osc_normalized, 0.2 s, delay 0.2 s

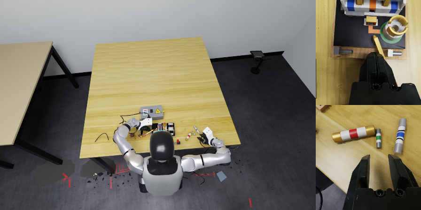R 238 -280 38, 58 51 -63, 65 -76 -1, 25. L 306 80 24, -2 -62 -79, -100 0 2, 0. Camera -199 20 1181, 53 -1 -85, -3 -100 -1

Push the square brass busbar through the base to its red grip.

[0.000, 0.000, 0.000, 0.000, 0.000, 0.000, 0.38, -0.004, -0.025, 0.001, -0.010, -0.004, -0.010, 1.00]
